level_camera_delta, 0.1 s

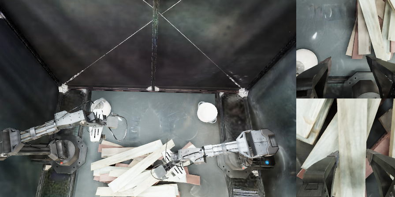R 106 1163 121, -21 97 -15, -56 1 83, 47. L -213 1016 282, 26 97 1, 1 0 -100, 63. Camera 1251, 0 91 41, 100 0 0

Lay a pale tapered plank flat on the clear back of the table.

R500500500500500500489 L517510484500494501500
